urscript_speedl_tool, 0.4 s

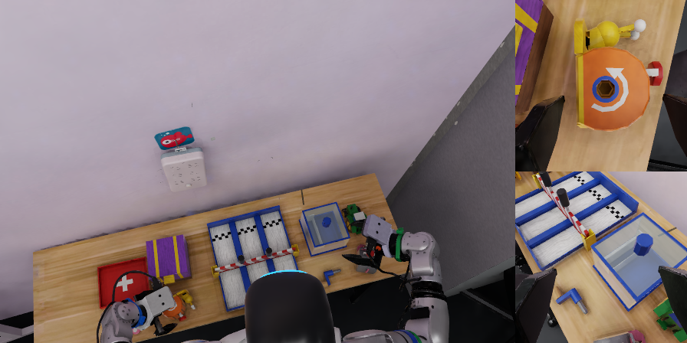R 210 1002 312, -78 57 27, 34 3 94, 80. L -241 1119 169, 45 86 24, 46 1 -89, 76. Camera 1159, -1 90 44, 100 1 0

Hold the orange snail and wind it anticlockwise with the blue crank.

speedl(in_tool([0.000, 0.000, 0.000, 0.00, 0.00, 0.00]), a=5) # right
rq_move(0) # right
speedl(in_tool([0.000, 0.000, 0.000, 0.00, 0.00, 0.00]), a=5) # left
rq_move(193) # left
